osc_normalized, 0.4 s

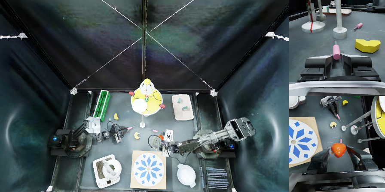R -5 -107 198, 36 44 -83, 93 -19 30, 53. L 105 114 12, 36 -90 -26, -93 -37 -1, 12. Camera -204 -2 1250, 43 0 -90, 1 -100 1

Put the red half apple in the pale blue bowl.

[-0.230, -0.183, -0.152, -0.151, 0.036, 0.257, -0.44, 0.001, 0.001, 0.004, 0.000, 0.000, 0.000, 0.78]
